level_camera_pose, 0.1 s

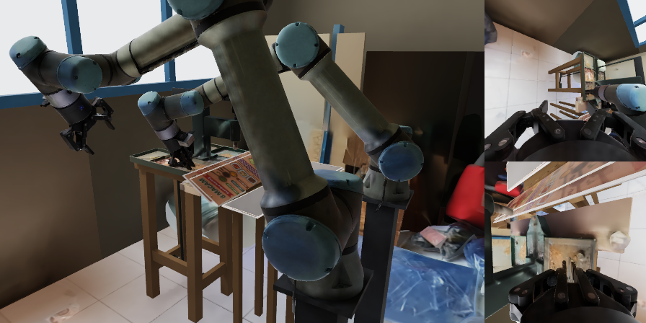R -195 406 1287, 31 84 45, -47 55 -69, 14. L -393 240 991, 21 78 59, 49 -61 62, 87. Camera 421, 0 29 96, 100 0 0
R451602572531584545453555431014 L402560498521578559549439562087

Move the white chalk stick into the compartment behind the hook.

R451601572531584545453555431014
